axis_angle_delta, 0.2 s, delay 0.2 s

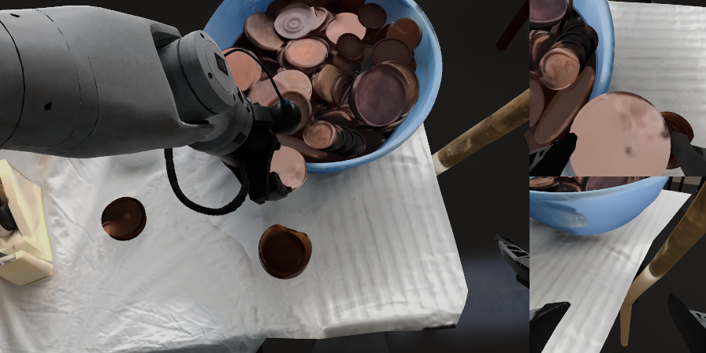R 251 -400 161, 73 32 -60, 39 -92 -2, 82. L 369 -61 205, 3 -42 -91, -100 -8 0, 75. Camera 98 -4 812, 39 -5 -92, -13 -99 0

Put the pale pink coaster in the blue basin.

left position: 6.7 0.2 -0.1; rotation: 0.34 -0.67 0.67 0.3; gripper: 5.6
